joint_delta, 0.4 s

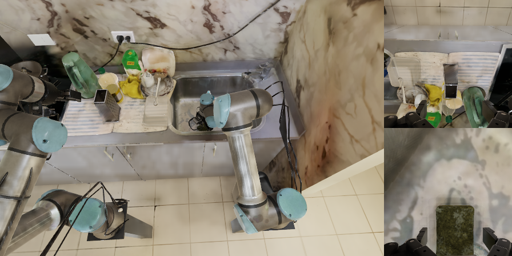R joints 102 -34 95 -150 -90 66, 599 -118 27, 0 0 -100, 80 59 0, 87. L joints 72 -126 111 -103 -82 -16, 378 443 650, 48 0 -88, 0 100 0, 88. Camera -122 -4 1257, 50 -2 -86, -5 -100 -1

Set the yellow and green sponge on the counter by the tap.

R501508496495500501501
